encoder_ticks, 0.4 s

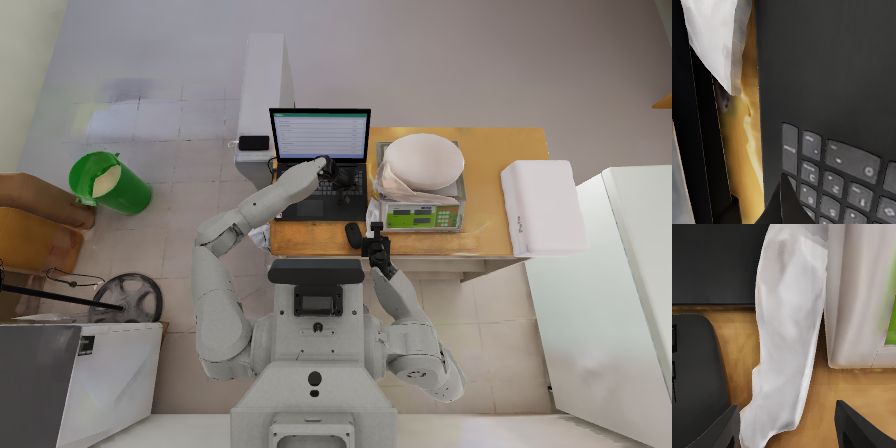R joints 24 -28 16 140 -61 -54 -59, 372 -177 137, 65 1 -76, 2 -100 0, 50. L joints 53 25 -68 -86 -33 -37 53, 584 -113 140, 0 -61 -80, 0 80 -61, 0. Camera 46 -36 1338, 30 0 -95, 1 -100 0
2317,1735,2225,3645,1350,1431,1377,50,2648,2337,1273,1071,1674,1632,2656,0

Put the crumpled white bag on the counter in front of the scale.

2294,1728,2250,3599,1380,1459,1402,51,2646,2338,1273,1071,1677,1635,2658,0
